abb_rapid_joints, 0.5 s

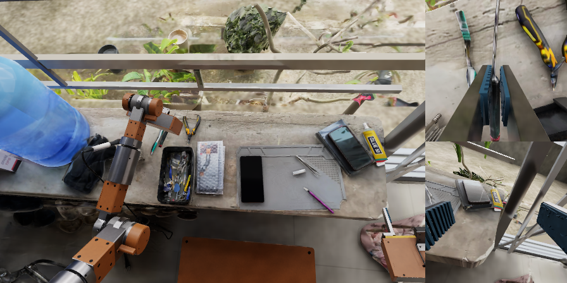R joints 70 -69 -83 -118 14 29 -8, 392 -401 143, 94 -1 -35, 10 -96 27, 88. L joints -130 -99 97 -58 1 88 6, 655 310 43, 18 -5 -98, -29 -96 0, 7. Camera 304 33 870, 34 12 -93, 8 -99 -10
T_ROB_R: MoveAbsJ [69.6,-69.1,-83.0,-118.3,13.7,28.9,-8.0], vmax, fine, tool0;
T_ROB_R: g_MoveTo 88.0;
T_ROB_L: MoveAbsJ [-129.6,-98.7,97.2,-58.4,1.0,87.8,6.0], vmax, fine, tool0;
T_ROB_L: g_MoveTo 7.4;

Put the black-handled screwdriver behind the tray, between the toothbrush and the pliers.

T_ROB_R: MoveAbsJ [69.4,-68.9,-83.0,-117.9,13.7,28.4,-8.0], vmax, fine, tool0;
T_ROB_L: MoveAbsJ [-129.1,-98.6,97.4,-54.9,1.0,84.0,5.9], vmax, fine, tool0;
T_ROB_L: g_MoveTo 0.0;
